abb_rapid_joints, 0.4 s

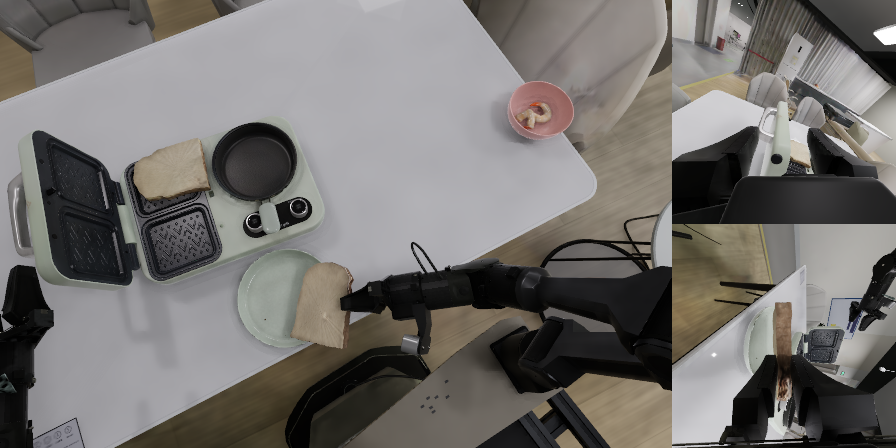R joints 23 84 -17 -57 -50 -67, 214 -53 99, 34 85 -40, 16 37 92, 13. L joints 22 79 -45 60 -39 -77, 408 327 281, 97 -19 -12, -12 -90 43, 56. Camera 156 4 775, 27 -14 -95, -47 -88 0
T_ROB_R: MoveAbsJ [22.8,84.5,-16.6,-57.4,-50.2,-66.8], vmax, fine, tool0;
T_ROB_R: g_MoveTo 13.1;
T_ROB_L: MoveAbsJ [21.7,79.2,-45.5,59.9,-39.3,-77.5], vmax, fine, tool0;
T_ROB_L: g_MoveTo 55.7;

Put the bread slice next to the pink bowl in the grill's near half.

T_ROB_R: MoveAbsJ [22.7,80.1,-18.9,-62.3,-46.7,-59.4], vmax, fine, tool0;
T_ROB_R: g_MoveTo 12.1;
T_ROB_L: MoveAbsJ [23.6,82.0,-45.1,55.8,-43.6,-80.5], vmax, fine, tool0;
T_ROB_L: g_MoveTo 55.2;
